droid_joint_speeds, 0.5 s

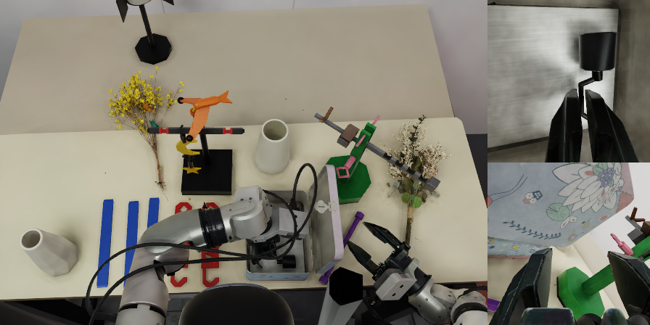R joints -1 -82 42 21 -11 -76 -43, 218 -222 114, 74 67 0, 47 -52 71, 43. L joints -82 12 -67 12 -18 75 -66, 215 -64 34, -27 -25 -93, -96 9 26, 4. Camera -9 -3 864, 46 -2 -89, -5 -100 -1

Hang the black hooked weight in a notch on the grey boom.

[-0.32, -0.21, -0.09, 0.07, -0.09, -0.06, 0.21, 0.48, -0.13, 0.28, 0.29, -0.39, -0.14, 0.17, -0.13, 1.00]
